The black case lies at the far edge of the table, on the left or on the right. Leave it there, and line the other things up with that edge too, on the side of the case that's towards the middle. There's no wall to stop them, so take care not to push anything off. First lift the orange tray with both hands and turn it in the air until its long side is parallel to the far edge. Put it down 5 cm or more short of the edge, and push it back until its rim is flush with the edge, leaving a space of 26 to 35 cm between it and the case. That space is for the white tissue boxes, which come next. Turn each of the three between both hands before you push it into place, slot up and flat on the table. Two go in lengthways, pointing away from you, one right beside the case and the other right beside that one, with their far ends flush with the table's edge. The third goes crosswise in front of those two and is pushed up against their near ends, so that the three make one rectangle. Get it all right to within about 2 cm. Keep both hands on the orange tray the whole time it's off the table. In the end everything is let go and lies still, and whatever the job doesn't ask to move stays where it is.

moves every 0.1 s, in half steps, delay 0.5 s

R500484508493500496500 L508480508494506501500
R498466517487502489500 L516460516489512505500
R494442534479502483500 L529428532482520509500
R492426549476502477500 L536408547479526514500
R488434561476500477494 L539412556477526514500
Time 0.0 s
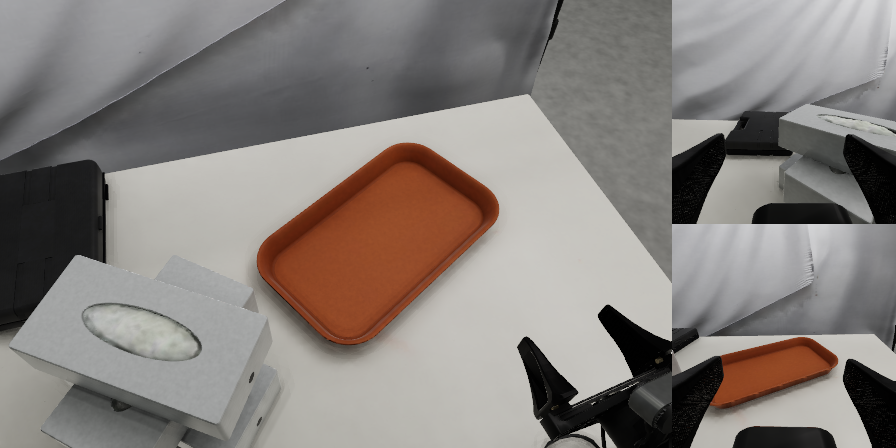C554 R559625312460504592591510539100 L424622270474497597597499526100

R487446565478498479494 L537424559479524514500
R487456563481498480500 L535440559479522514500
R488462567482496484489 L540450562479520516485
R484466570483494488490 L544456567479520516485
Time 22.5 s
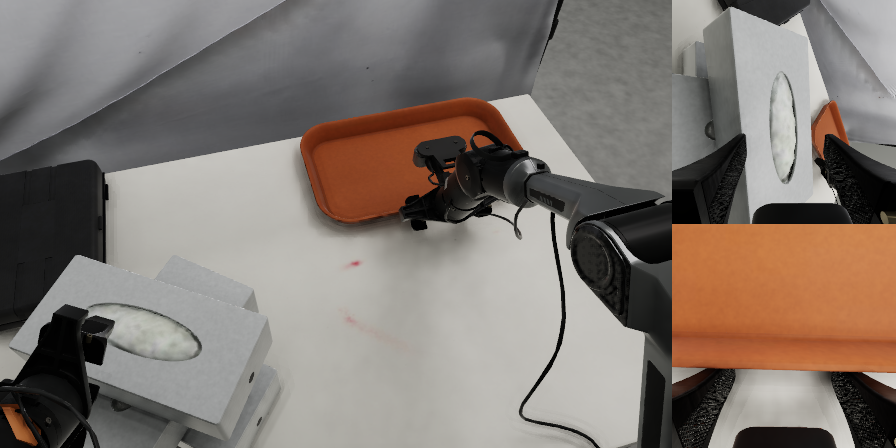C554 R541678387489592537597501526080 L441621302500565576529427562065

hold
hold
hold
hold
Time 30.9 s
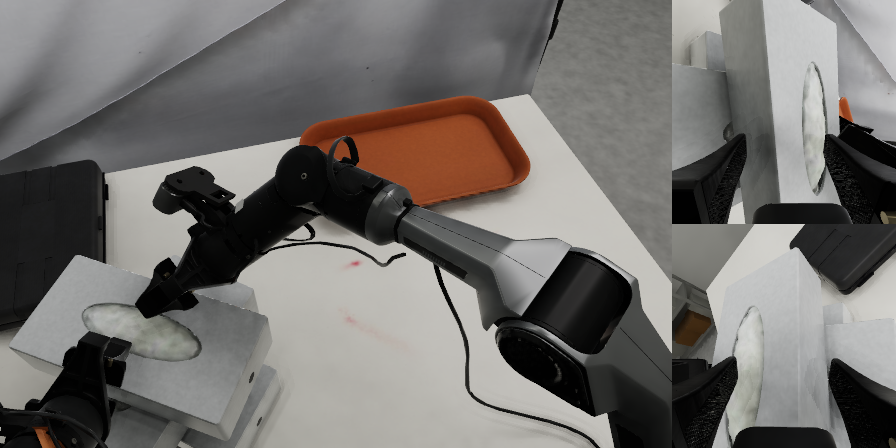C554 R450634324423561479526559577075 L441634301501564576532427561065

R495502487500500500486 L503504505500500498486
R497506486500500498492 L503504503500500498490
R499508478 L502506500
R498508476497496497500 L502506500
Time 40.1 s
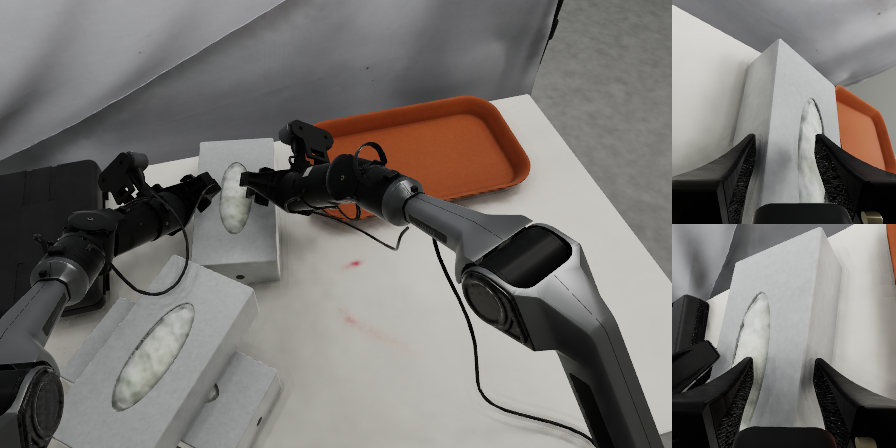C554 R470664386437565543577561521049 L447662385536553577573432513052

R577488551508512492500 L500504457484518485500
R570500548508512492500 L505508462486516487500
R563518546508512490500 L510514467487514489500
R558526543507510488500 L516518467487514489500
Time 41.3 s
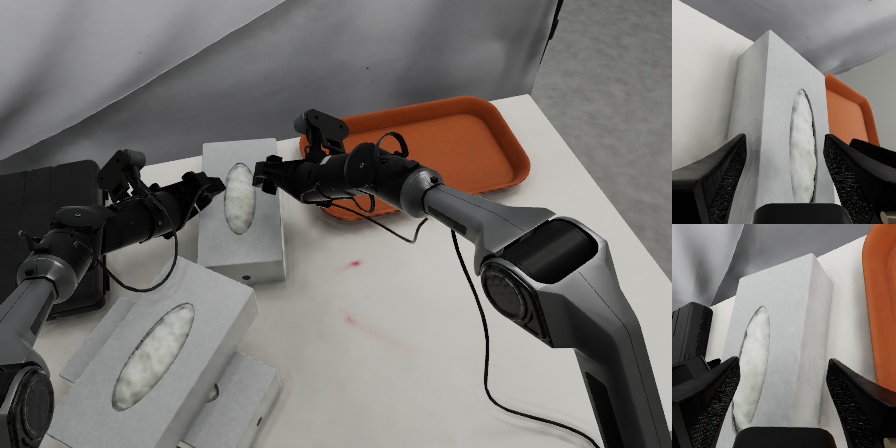C554 R476660389437563546577560522071 L449659382545553572570429510065

hold
hold
hold
R499492496499494502500 L499498488496508499500
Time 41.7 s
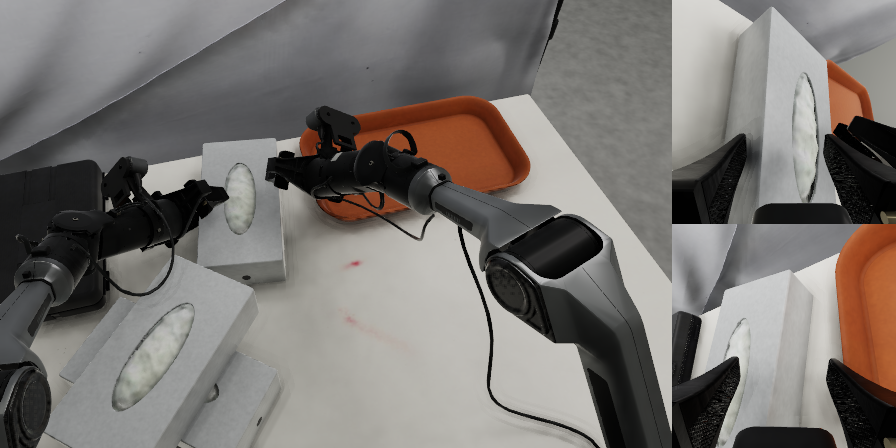C554 R480661392440564548578558521071 L451661379549555568568427509065

R498484492499488502500 L496496476489514497500
R494476483497482503500 L508496482489512497500
R492466477497480503500 L521494495494508500500
R489452472497480505500 L530496505
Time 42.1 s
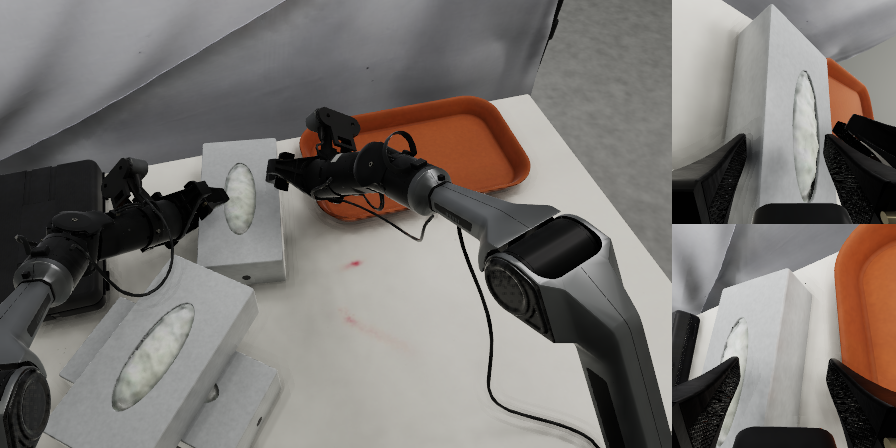C554 R480662392440564548579558521071 L451661379549555568568428509065

R484442467498478507500 L539496507
R479436458498478509500 L517494502
R476436452498476509500 L494486500
R475440449500478508500 L482468494498494500500
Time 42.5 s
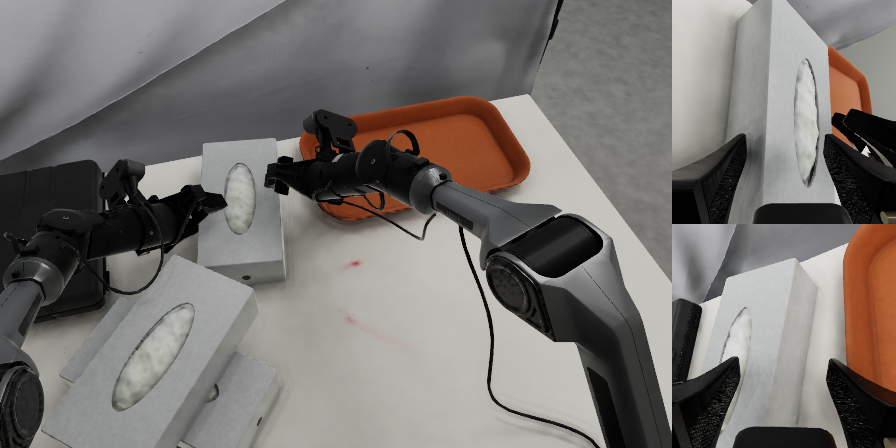C554 R479662389437565542577558527071 L450661376554557562567426509065

R475446442498478507500 L479448491496490501500
R478454444497480505500 L475432475494484500500
R473460443495480505500 L472430464490482500500
R477466450495484505500 L474444463490482500500
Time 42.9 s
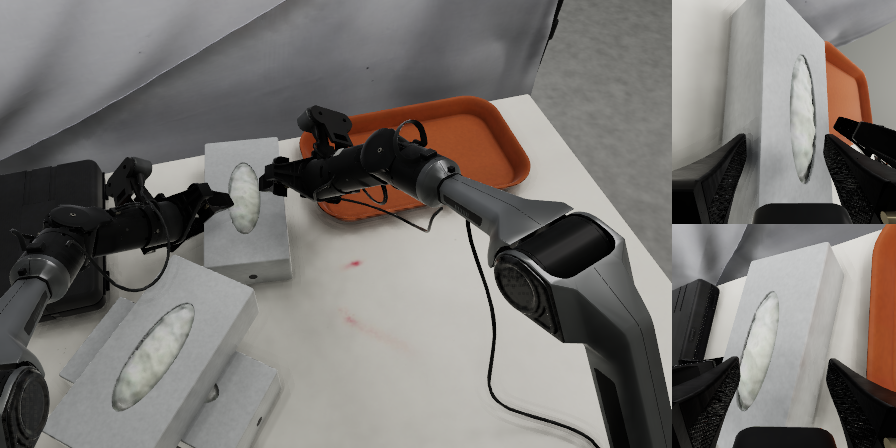C554 R477657384432565534573559534071 L453661376554557561567427509065

R478468452495486505500 L474450455490482502500
R478468452497486505500 L474456445490480502500
R478466452497486505500 L471458443492480502500
R477466450497484505500 L470460439492480502500
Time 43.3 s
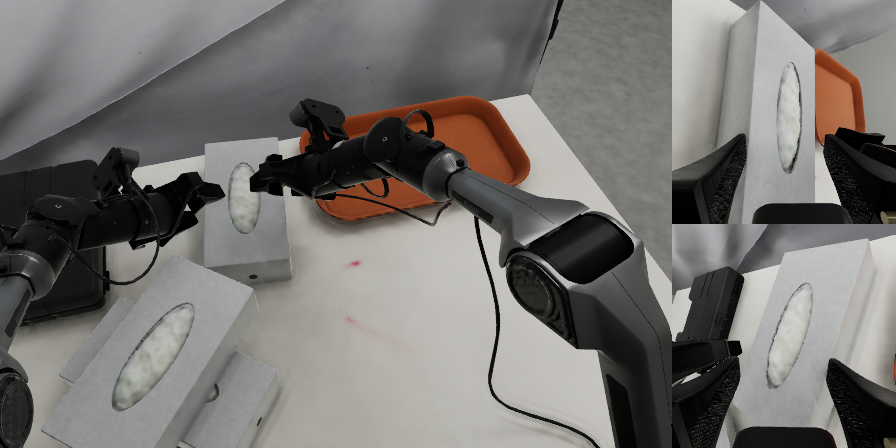C554 R474649377427563526568561541071 L450651372552559562566426514065

R479466448497484505500 L469464435492480502500
R479468450497486503500 L472468437492480502500
R479468448495486503500 L473472433494480501500
R477468448495484505500 L474474428494480501500
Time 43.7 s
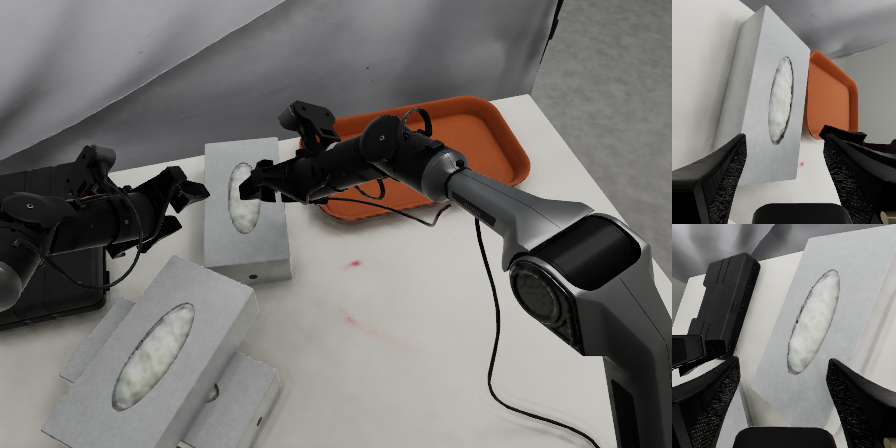C554 R472647372425562522564562544071 L448643364547562563565427523065

R479470450495486505500 L474478430494482501500
R479470450495484505500 L474480430493482504500
R479470448497484505500 L473482426493482504500
R479470448497484505500 L476486428493482504500
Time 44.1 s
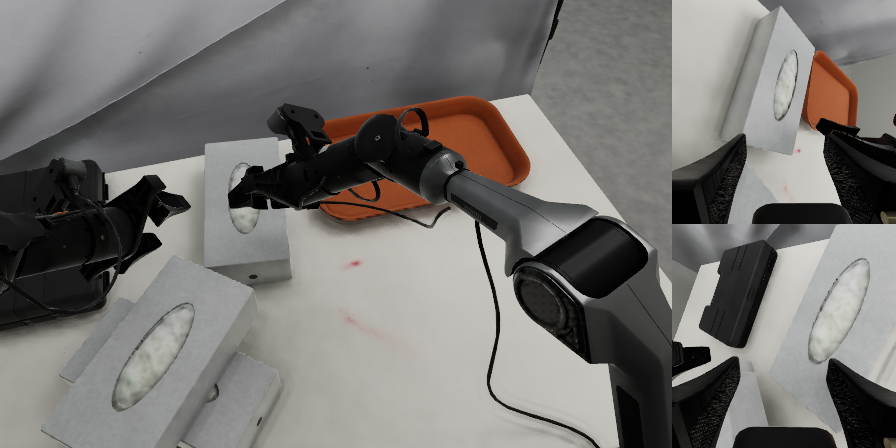C554 R469643366423562516561563549071 L445636352542565563562428532065

R479470448497484505500 L475488426494482501500
R478470446495482505500 L477492423494482501500
R479472448495482503500 L477492425494482501500
R479472448495482505500 L477496425492482502505
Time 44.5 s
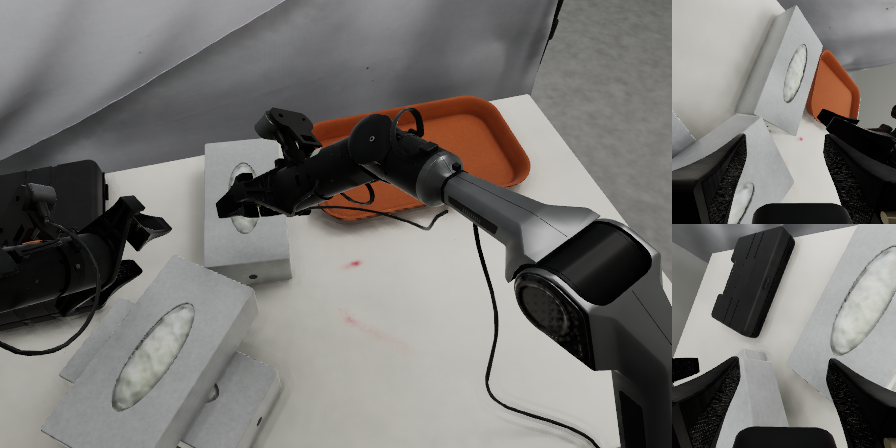C554 R466641360422561510557564552071 L442632339537567564559430540065

R477468448497482505500 L478498421492482502505
R478468452498482507500 L481502422490482502500
R479468456498482507500 L484506419490482500500
R481468457498480509500 L483510418488482501500
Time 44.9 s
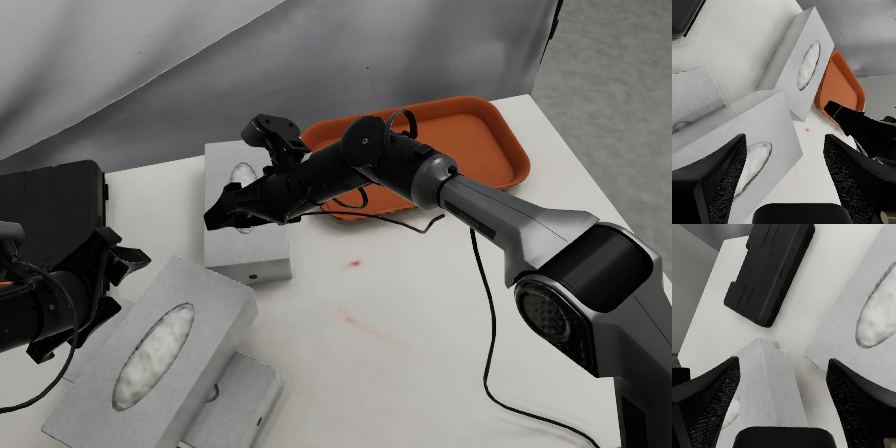C554 R464639354421561504552565555071 L440629326532570564556431547065

R482472459498482507500 L484512419490482500500
R483478465498482507500 L485520425488480501500
R484484469497484505500 L486524435488480501500
R487490474497484505500 L487524448490482500500
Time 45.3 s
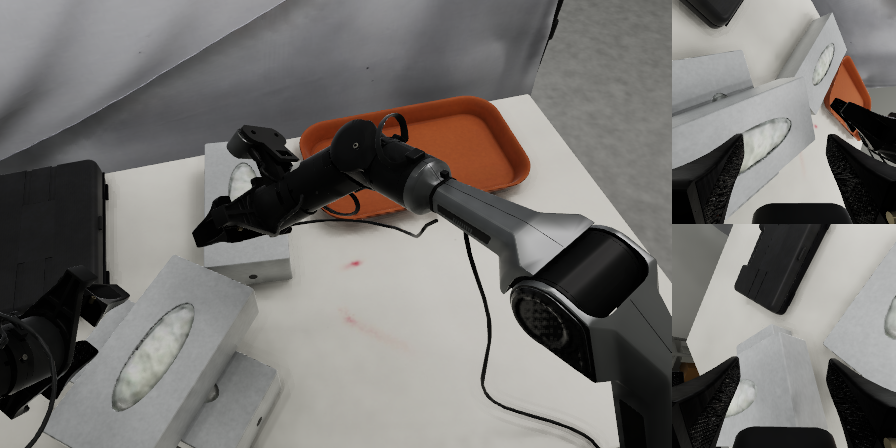C554 R461638348420560496548566558071 L437628313526572564551434554069

R490492476497486505500 L487520458492484500500
R491492480497488505500 L488516470494488501500
R491492482497490505500 L491518480494488501500
R492492485497490505500 L493520487494490501500
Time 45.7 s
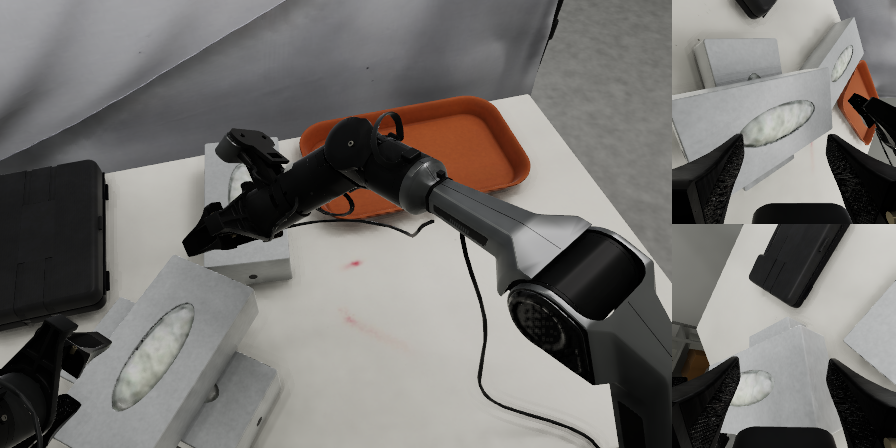C554 R459636343420559489541567561071 L436629299520576562546437562069

R492494485497490505500 L492520492494490501500
R493494487497490503500 L493516496497490503500
R493494487497490503500 L493514498499490502500
R495492489497490503500 L491514498499490502500
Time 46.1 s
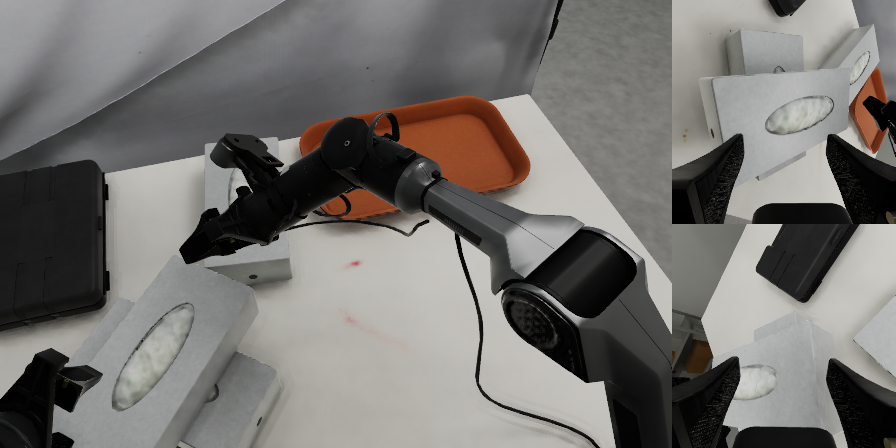C554 R458636341420558484537568563071 L435632292515578560540439569069

R495492489497492505500 L492510502500492502500
R498492490497494503500 L493504506501494504500
R496490493497496503500 L496500507
R496488493497496503500 L494498508
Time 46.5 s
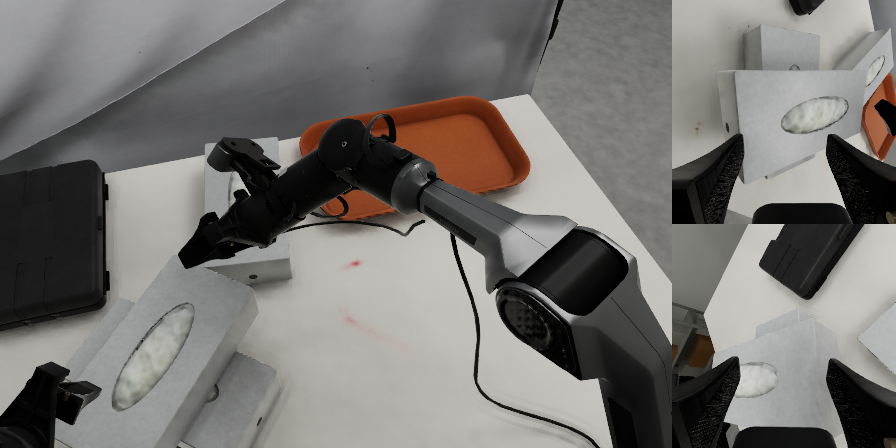C554 R457637340420558482534568564071 L434635289513581557537442573069

R496488493 L494498508
R498490492 L494498508
R499494496 L496498507
R500496498 L497500505
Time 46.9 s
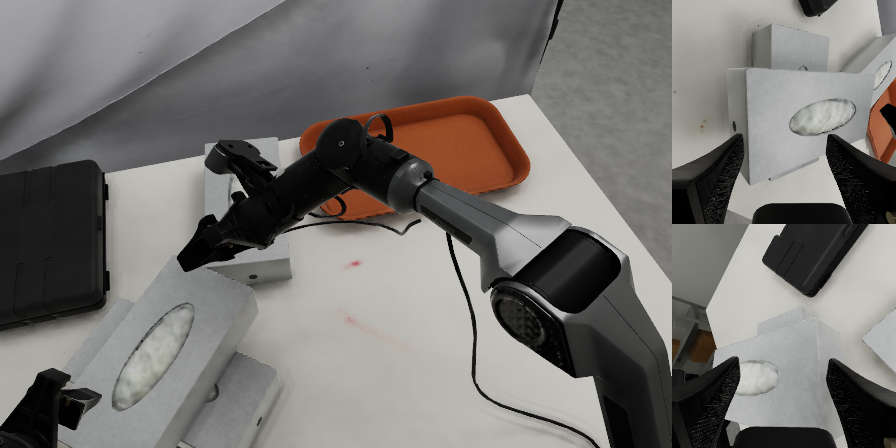C554 R457638339421557479532569565071 L434637288511582556534444575069

hold
hold
hold
hold
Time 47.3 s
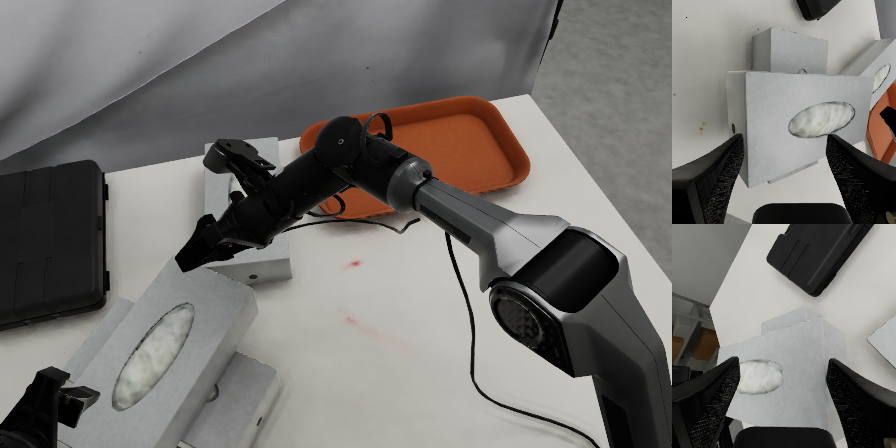C554 R457636339420556477531570565071 L433637289510581557534443575069

R500518502 L501518498
R501536506 L499534496
R502564508 L499558496
R504590507 L501572498
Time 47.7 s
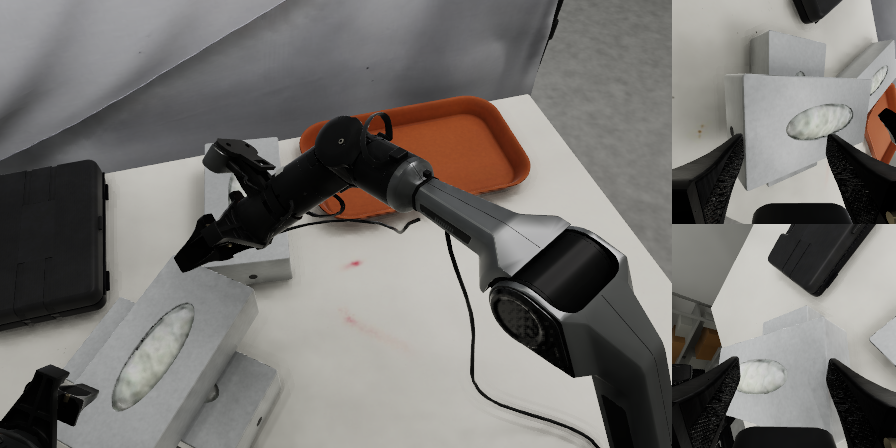C554 R457636339420556477530570565071 L433637289509581558534443575069

R504572509 L500552500
R505564511 L499544502
R504558509 L499544504
R501544504502502500491 L502532510
R499532496502502500491 L503518514
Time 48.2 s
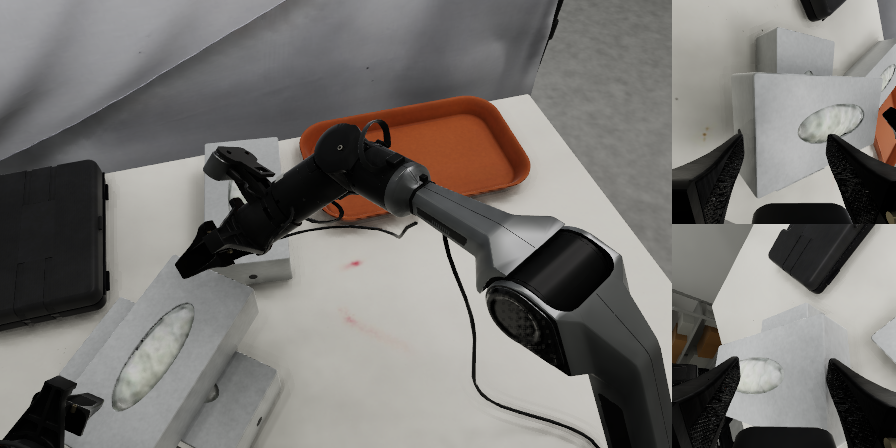C554 R456641338420555475529571565071 L433642288509581558535443574069

R498518490501502498490 L504504517501498498492
R497512486501500498494 L509502518500500498492
R498508490502500500484 L508500515500500498482
R498504492502500500487 L505498511500498498486
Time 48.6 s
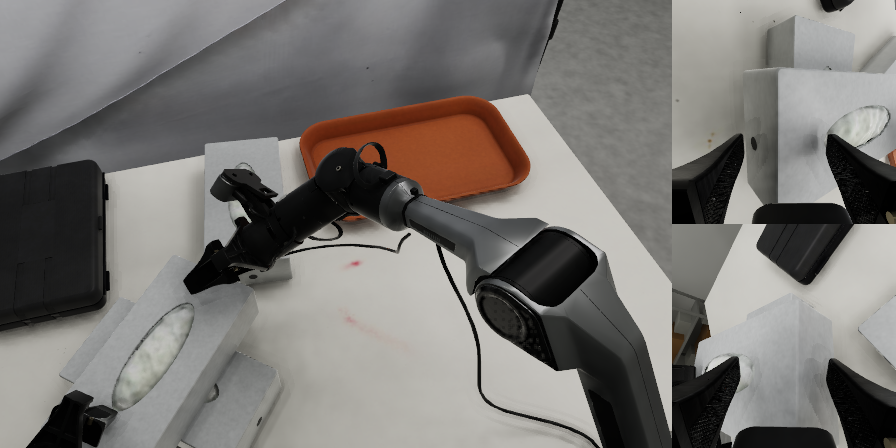C554 R456650338420555475529571564069 L434651288509581557535443574069

R500506490502500500492 L503500505500500498491
R499510480 L503502503
R499510478499494496500 L503502503
R499510478499494496500 L502504501
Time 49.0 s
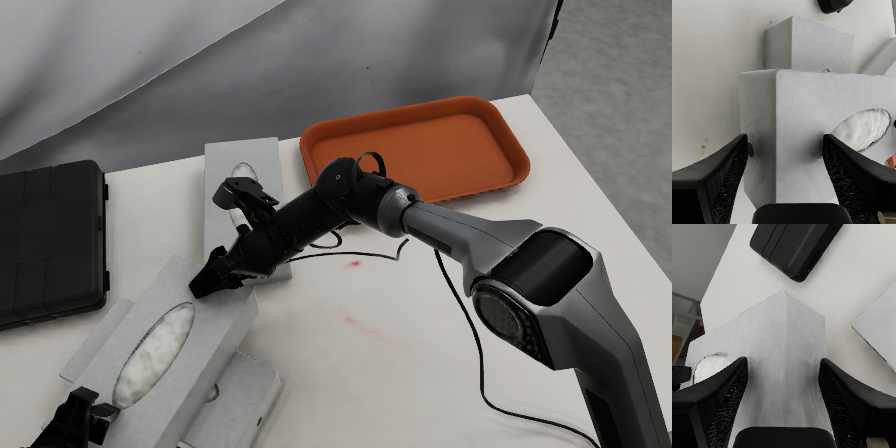C554 R456652338420555477530571564056 L434652290509580559535442573060

R499510478499494496500 L502502501498502499506
R499510478499494496500
R499508480498494499500
R497508480498494499500
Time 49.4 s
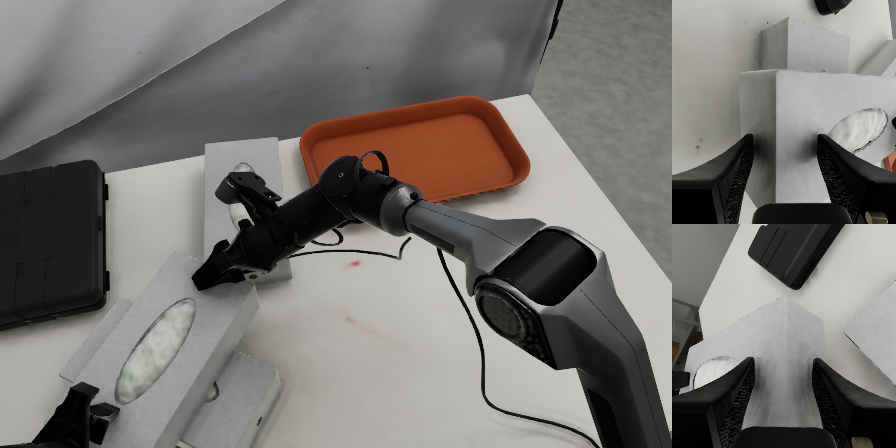C554 R456652340419555480531570564046 L434651291509580560534441573052

R497496480498494499500 L502490501
R498484482498494499500 L502480501
R500466482 L502462501
R498450482 L502450501
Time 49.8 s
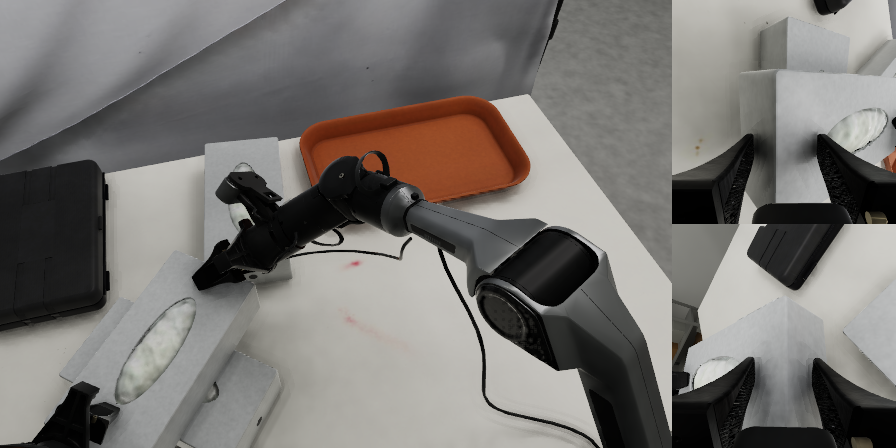C554 R457652340419555480532570564046 L434651291509580560534441573052

R496452484 L501456504
R494454491 L498460509508496500500
R491454498500500508500 L496464516513496501500
R490454502500500508500 L495464520515496500500
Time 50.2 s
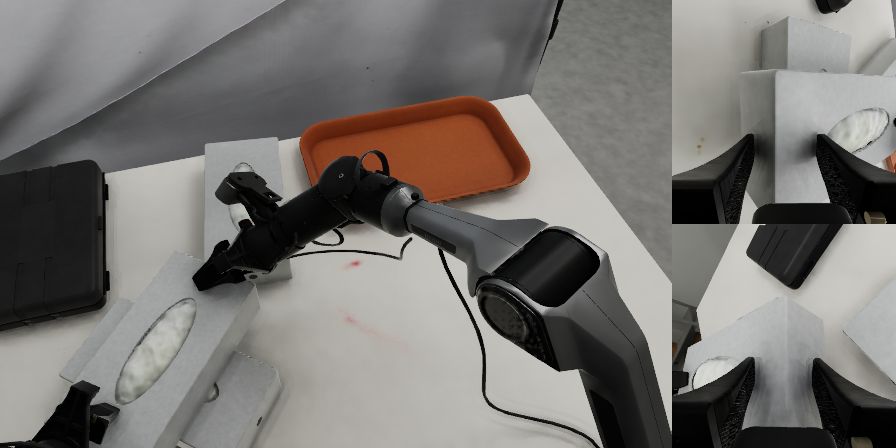C554 R457652340420556480532569565046 L434651291509581558535443574051

R490454502500500508500 L497466519513496501500
R492460502500500508500 L497466519513496501500
R496472501500500506500 L496470517512498499500
R497486497 L498478515508498500500
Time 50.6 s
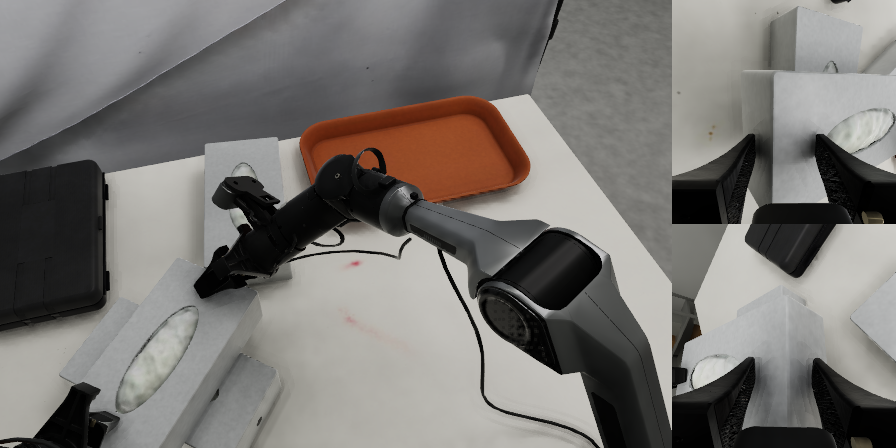C554 R458652337422559477534569564046 L435650288511585552535448578050

R497496495 L499486511506498500500
R496500493 L500490508
R496500491 L500494506
R498502490 L499496504
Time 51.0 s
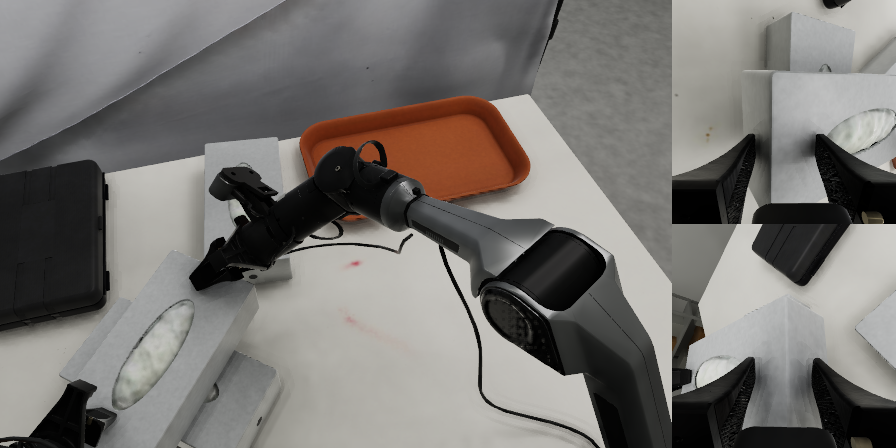C554 R457647338421557478532568566046 L435648289510583554535446577050

R498502490 L499496504
R498502490 L499496504
R498502490 L499496504
R498502490 L499496504
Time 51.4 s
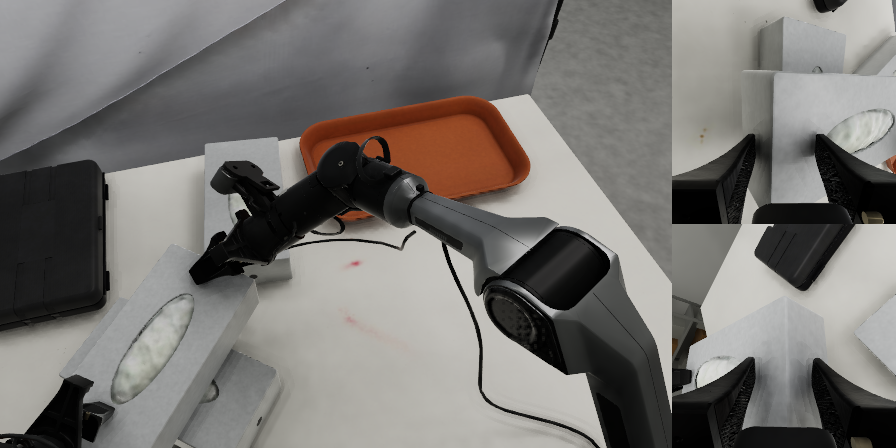C554 R457646339420556479531569565046 L435646290510582556535445576050

R498504490 L499496504
R498502490 L499496504
R498504490 L499496504
R498502490 L499498504
R498502490 L499498504
R500486490 L500480506
R502470491 L500464506
R530468495498506499500 L518462516502508500500
R557474498500512498500 L537468524502516500500
R552488495500510498500 L536482520500514500500
R557500498500512498500 L539492525498514500500
R564506500500514498500 L545498530498516500500
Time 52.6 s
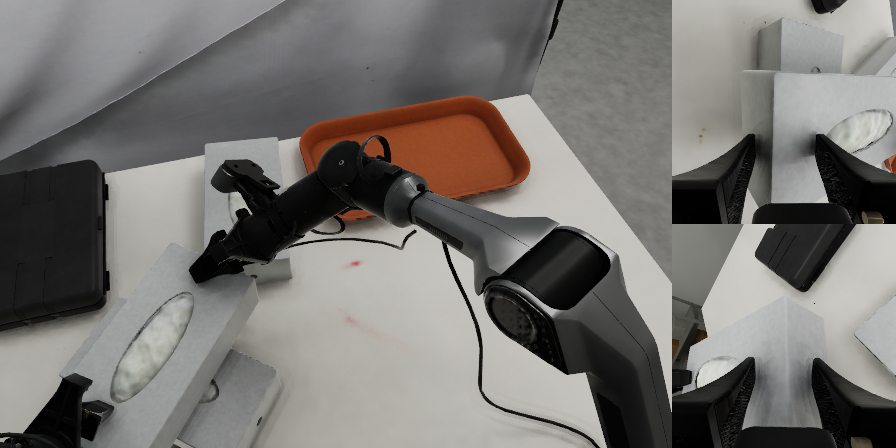C554 R457645340420556479532569565046 L434645290509582556534444575050

R553508499498510499500 L537500526498514500500
R558506500498512499500 L540502529498516500500
R566506502500514498500 L546502534500518500500
R557508498500512498500 L538504530500514500500
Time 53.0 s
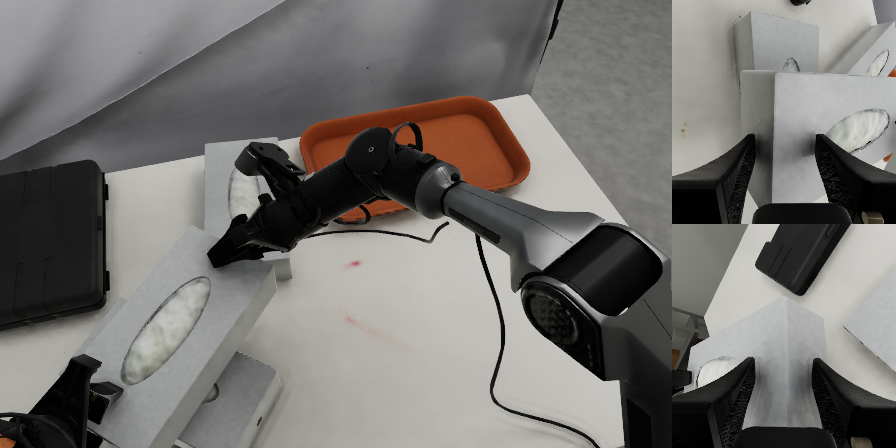C554 R466639341418556485536570562046 L440639294514581557540443572050

R562510501500512498500 L543504532500516502500
R571512503500516498500 L551504539500518500500
R558512502500512498500 L544504534502514500500
R563512503498514499500 L547504538502516501500
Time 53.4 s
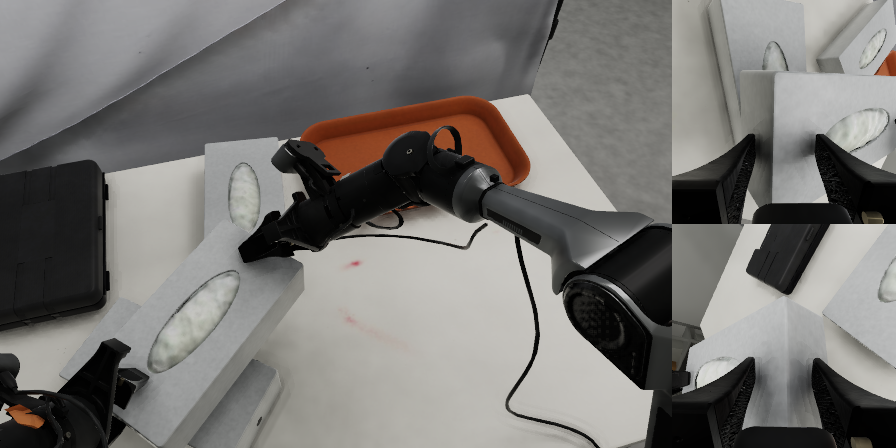C554 R476638343418556492542570558046 L446638298519582555546444568050

R571512503498516499500 L553502540502518500500
R562512499498512499500 L546502536502514500500
R565512498498514499500 L550502537504516499500
R572514499498514499500 L558502541502518500500
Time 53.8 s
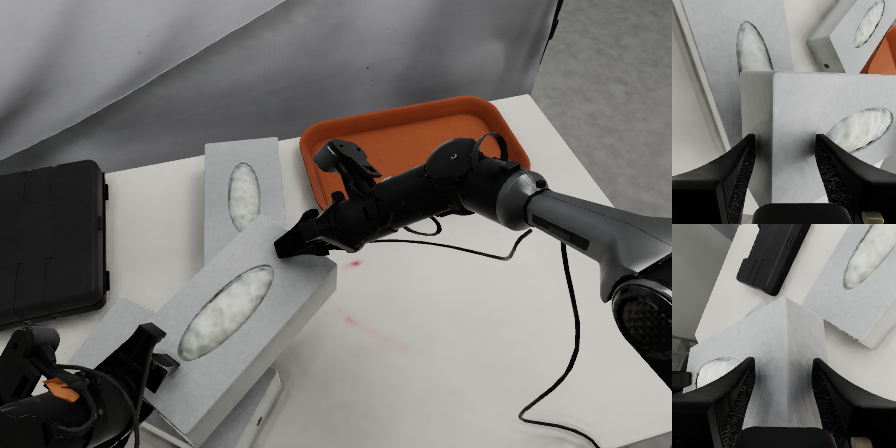C554 R487638344417556500547569554046 L453638302524582552553444564050

R561514497498512499500 L548502535502516500500
R565514496498512499500 L555502538502516500500
R573516494497514497500 L561502538501518498500
R560516493497510497500 L555504532501516498500
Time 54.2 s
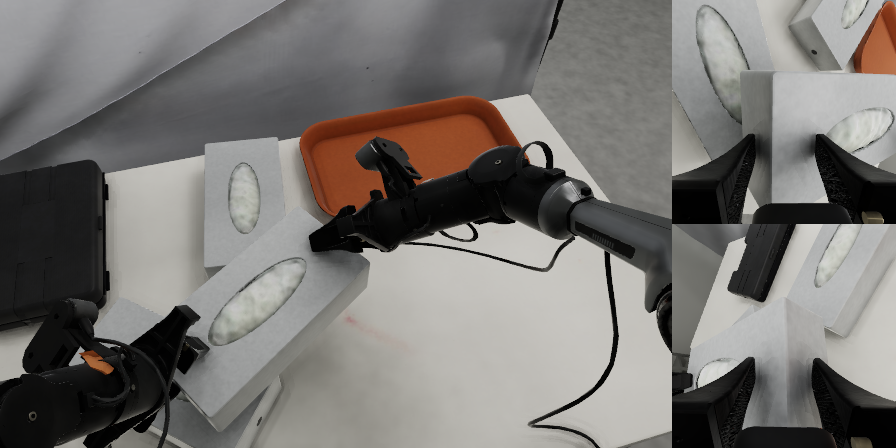C554 R497638346417556508552570550046 L460638307528582550558444560050

R564518490495512497500 L560504532500518498500
R572518490495514497500 L568504534500522498500
R559518489496510499500 L561504528500518498500
R563516488496510499500 L565502529500520498500
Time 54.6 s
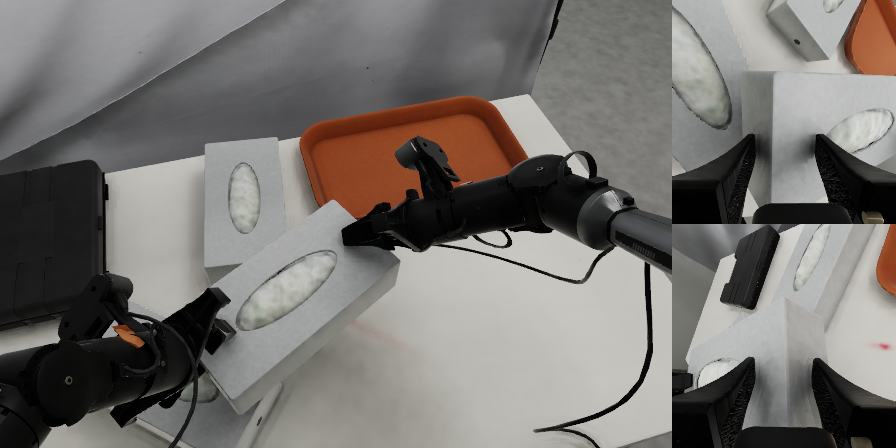C554 R508637348418555517556569545046 L467638313532582548564444553050

R569516489496512499500 L574500531500522498500
R558516485494508500500 L566502525498520499500
R562518484494510500500 L570506524498520499500
R568520483494510500500 L579508526497522497500
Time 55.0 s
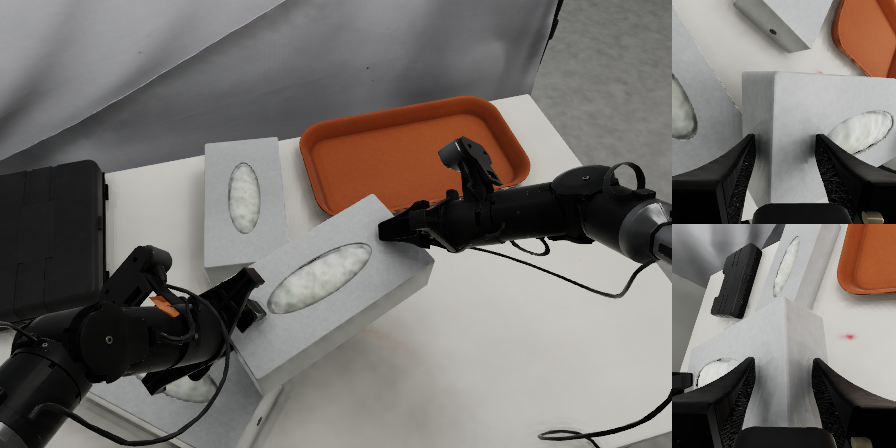C554 R518637349421555525560569539046 L474638318535582546568444548050

R557520482494508500500 L570510517497520497500
R559528481494508500500 L575518518496522499500
R565536482494510500500 L583526520496524499500
R551536481494506500500 L573524513496522499500
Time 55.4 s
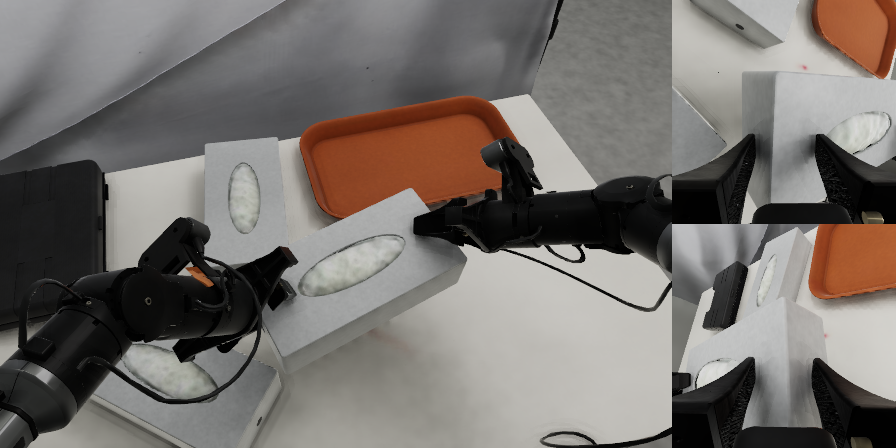C554 R530637351424555534564569533046 L482637325540581543572444540050

R551540481494508500500 L577534510496522499500
R557546482494510501500 L583540510495524497500
R545542481494506501500 L575536502493520498500
R534554481494504501500 L566548494493518498500
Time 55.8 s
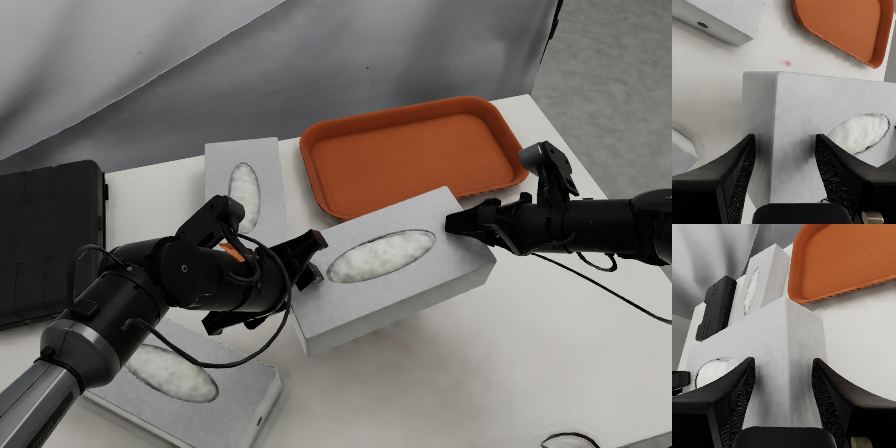C554 R541638352428555541568569526046 L491638332543581539576443533050

R524570482492502502500 L561560487493516498500
R516588480492498502500 L551576483493514498500
R507596480492496502500 L545584481493512498500
R499594480492496502500 L538582478495508497500
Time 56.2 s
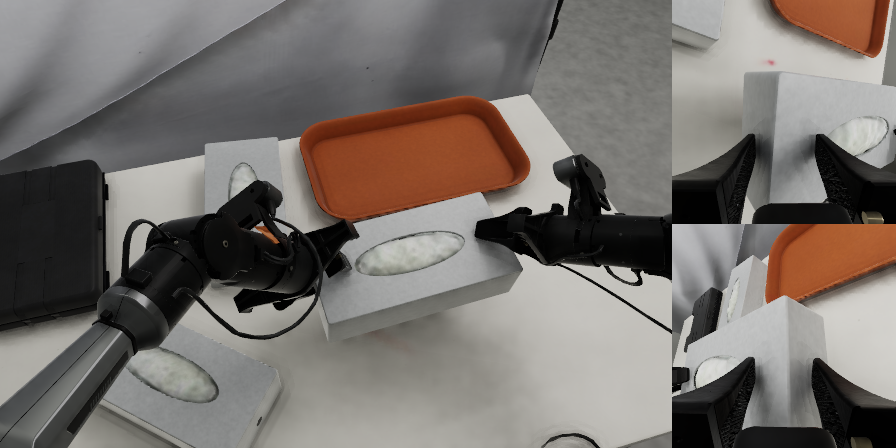C554 R551642352432556548570568520046 L499642338546581537578443526050

R494592477492494500500 L535580475495508497500
R494588475492494500500 L532576473493508498500
R493586473492492500500 L532574471493508498500
R492566469492492502500 L532552469493508498500
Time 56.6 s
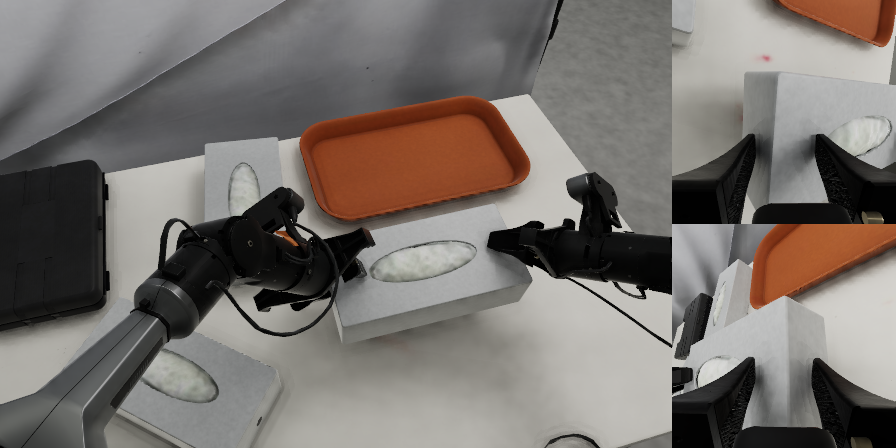C554 R555651353433555550570569518046 L502652340548581534579444523050

R490546468492492502500 L531532467493508498500
R507526471492492502522 L520514464493508498522
R518518475492490502522 L513508462492508500522
R529520476489492499511 L504510460492508500512
